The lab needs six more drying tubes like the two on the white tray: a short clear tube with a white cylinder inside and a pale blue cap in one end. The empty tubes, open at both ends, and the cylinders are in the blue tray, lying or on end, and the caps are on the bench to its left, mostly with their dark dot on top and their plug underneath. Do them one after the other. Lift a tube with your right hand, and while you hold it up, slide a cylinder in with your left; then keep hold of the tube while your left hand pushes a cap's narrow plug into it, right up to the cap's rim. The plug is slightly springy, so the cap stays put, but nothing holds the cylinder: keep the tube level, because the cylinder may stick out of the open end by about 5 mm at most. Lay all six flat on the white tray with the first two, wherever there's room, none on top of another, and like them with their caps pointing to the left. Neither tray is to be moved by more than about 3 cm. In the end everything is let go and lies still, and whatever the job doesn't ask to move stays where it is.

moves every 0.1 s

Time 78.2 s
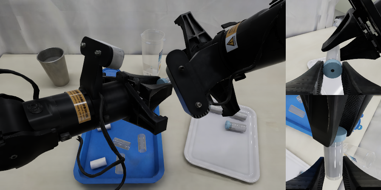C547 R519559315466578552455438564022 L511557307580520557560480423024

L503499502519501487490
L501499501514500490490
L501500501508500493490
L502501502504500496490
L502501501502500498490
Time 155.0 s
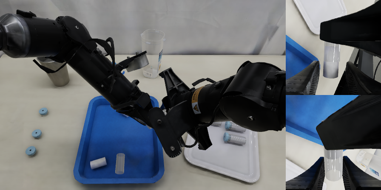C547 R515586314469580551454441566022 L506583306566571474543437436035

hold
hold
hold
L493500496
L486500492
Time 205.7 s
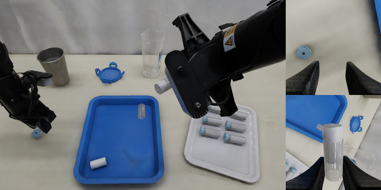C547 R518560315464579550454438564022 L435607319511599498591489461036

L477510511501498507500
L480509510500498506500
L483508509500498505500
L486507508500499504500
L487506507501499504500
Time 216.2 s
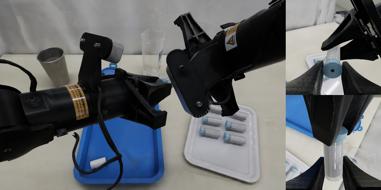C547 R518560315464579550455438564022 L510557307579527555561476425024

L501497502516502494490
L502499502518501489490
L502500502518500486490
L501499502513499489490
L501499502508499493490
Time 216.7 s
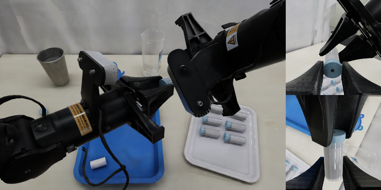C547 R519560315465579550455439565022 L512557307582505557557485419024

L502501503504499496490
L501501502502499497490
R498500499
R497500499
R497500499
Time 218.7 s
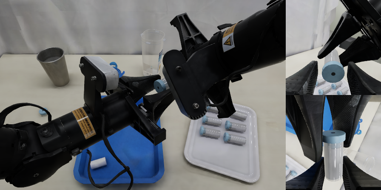C547 R516559314462578550455438564022 L512558308582501557557485419040

R507501504
R505502502 L493498496
R503501500 L487498491
R507507499498503499490 L476500487500500502500
R512512498495505499490 L469502485500499503500
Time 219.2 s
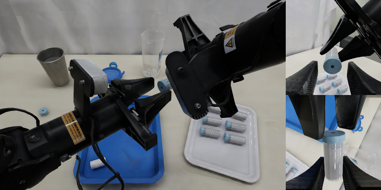C547 R519561315465579550455439565022 L508557305582501558557485419040

R520521497492509499490 L471509497499496508496
R526527495489512499490 L476518509497494513500
R523524494490510499490 L483519512497495513500
R524525494489510499490 L483521516497494515500
R525527493488512499490 L482521519497494517500
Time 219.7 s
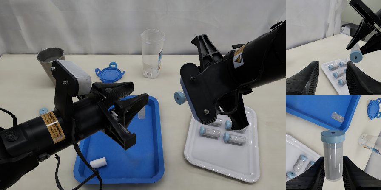C547 R527570315473584546463447576022 L500562308577513563564490424036

R522525492489511499490 L484517518498495515500
R523528492488511499490 L481518518497494516500
R525531492487512499490 L478518518497494517500
R522528492488510499490 L480516516497495515500
R523530492487511498490 L477516515496495515500
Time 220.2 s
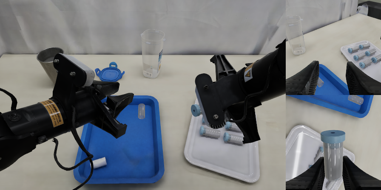C547 R539581313482591538477459588022 L491571317565533568572501431036

R525532492486512498490 L473517516495494516500
R522528492488511499490 L476515513496495515500
R522530491487511499490 L473515512495495515500
R524531491486512499490 L469516511494495516500
R521528491488511499490 L472513509494495514500
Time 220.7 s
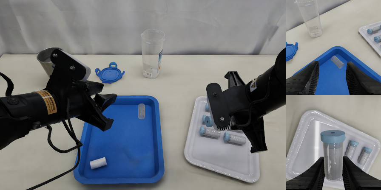C547 R549592311490596526492473596022 L481578323551550570576511436036

R522529491487511499490 L469514507493495515500
R524531491487512499490 L466514507492495516500
R521527492488511499490 L469511506493496514500
R522528492488511499490 L466511503492495514500
R523530493488512499490 L462511502491495514500
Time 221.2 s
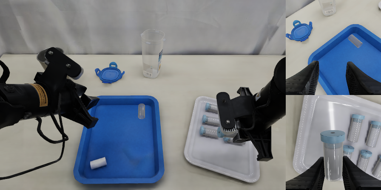C547 R559603309495599512507488599022 L469584325535565567577520440036

R520527493489511500490 L466509501491495512500
R518529493490510500490 L464509497489496512500
R518531494490509500490 L461509494487495513500
R513526495492507500490 L467507493489496511500
R507524495495505500490 L467506491489496511500
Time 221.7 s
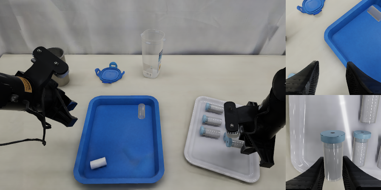C547 R567614307497600501520500598022 L455588325519579558578524442036

R502522496497502500490 L467505490489497511500
R500522497 L467504490490497511500
R500516497 L476502491493498508500
R500511497 L480501491494499506500
R499508496 L482500491494499505500
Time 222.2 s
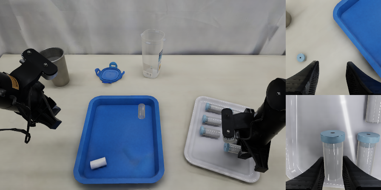C547 R568620307497600500522500598022 L445589322509586550577525442036

R499507496 L483499492494499505500
R499507496 L485499492494499505500
R499506496 L487499492495498504500
R499506496 L487499492495499504500
R499506496 L487499493496499503500
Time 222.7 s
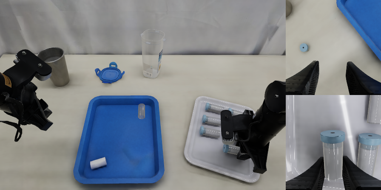C547 R568622308497600500522500598022 L441590320504590544577525441036

R499506495 L487499493496499504500
R499505495 L490499494496499503500
R499504495 L493498495497499502500
R499503496 L494498496
R499503496 L496499497
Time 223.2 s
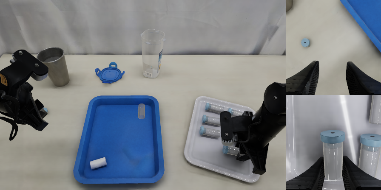C547 R568622307497600500522500598022 L439590319502591542577525441036

R499502496 L496499497
R499501497 L496499497
L497499497
L498499498
L499499499
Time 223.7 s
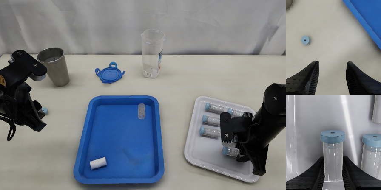C547 R568623307497600499522501598022 L438589319501591540577525441036

hold
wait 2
R500500500500500500514
R500500500500501500514
R500500500500500500512
hold
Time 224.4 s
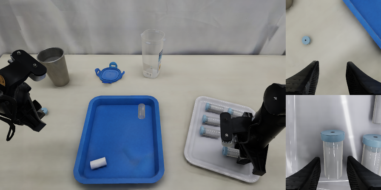C547 R568623307497600499522501598035 L438589319501591541577525441036

hold
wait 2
R500492501
R500484501
R500469502500501500500
R500457504
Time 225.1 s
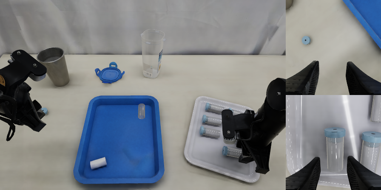C547 R568618306497600498522502598035 L438589319501591541577525441036

R494460513501507500500
R488468520501512500500
R481479528502518499500
R476487532502521499500
R482494524501517499500
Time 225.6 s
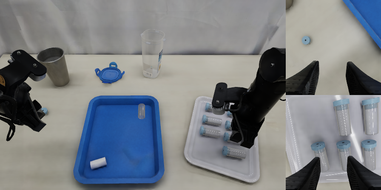C547 R561608316497600501541501591035 L438589319501591541577525441036

R480496523501517499500
R477496526501518499500
R481496522501515499500
R478496522501517499500
R474497523502518499500
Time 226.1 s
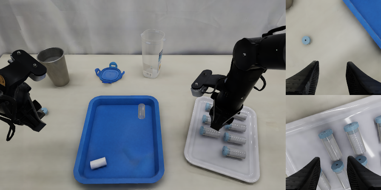C547 R552608325498600502561500579035 L438589319501591541577525441036

R478497519502516499500
R475497519502517499500
R471497521502518499500
R476497518502515499500
R473497517502516500500
